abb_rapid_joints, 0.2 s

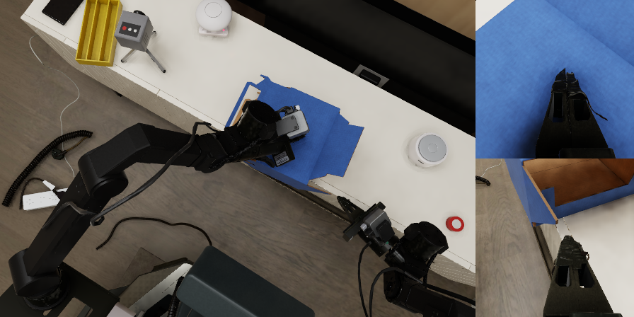R joints 6 117 -56 -48 55 -36, 440 -133 71, 33 90 -28, 94 -34 0, 0. L joints -32 119 -85 -24 -3 19, 512 15 111, 63 -57 -54, -67 -74 0, 0. Camera 277 43 869, 15 9 -98, 51 -86 0
T_ROB_R: MoveAbsJ [6.0,116.8,-56.0,-48.4,54.6,-36.5], vmax, fine, tool0;
T_ROB_R: g_MoveTo 0.0;
T_ROB_L: MoveAbsJ [-32.5,119.2,-85.0,-24.3,-2.6,19.5], vmax, fine, tool0;
T_ROB_L: g_MoveTo 0.0;

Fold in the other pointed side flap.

T_ROB_R: MoveAbsJ [7.7,114.9,-48.3,-54.3,53.0,-35.8], vmax, fine, tool0;
T_ROB_L: MoveAbsJ [-32.5,119.6,-84.5,-23.4,-2.2,19.4], vmax, fine, tool0;
